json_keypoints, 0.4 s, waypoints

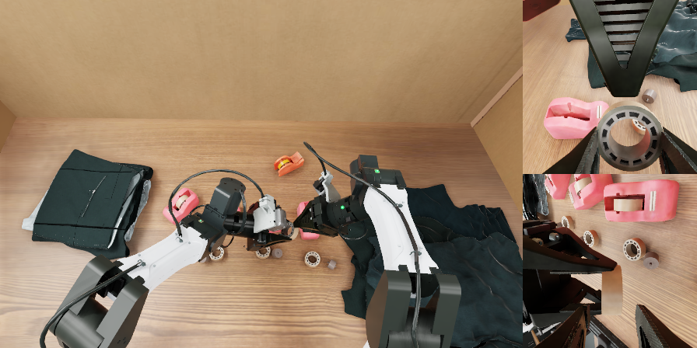R 341 -157 159, -2 70 -71, 0 -71 -70, 36. L 338 -119 133, 1 -91 -41, -100 -2 1, 41. Camera 68 -48 889, 49 -1 -87, 0 -100 2
{"right": {"points": [343.1, -241.2, 244.4, 341.0, -136.9, 178.9, 341.0, -176.5, 139.6]}, "left": {"points": [336.3, -9.6, 181.9, 307.3, -119.7, 133.1, 368.7, -118.3, 132.2]}}

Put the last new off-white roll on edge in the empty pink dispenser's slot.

{"right": {"points": [340.5, -229.7, 233.2, 338.3, -125.2, 168.0, 337.8, -164.7, 128.6]}, "left": {"points": [336.4, -9.7, 182.0, 310.0, -119.8, 133.3, 366.5, -118.5, 132.7]}}
